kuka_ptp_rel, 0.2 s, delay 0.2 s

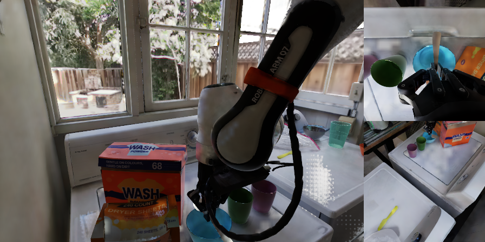R joints 12 10 14 -148 -7 159 28, 393 208 73, 0 2 -100, -8 100 2, 10. Camera 34 437 465, 88 -36 -30, -38 -93 1

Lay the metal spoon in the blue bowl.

PTP_REL {A1 0.28, A2 -0.04, A3 -0.25, A4 0.02, A5 -0.05, A6 -0.03, A7 0.09}
GRIP(0.4)
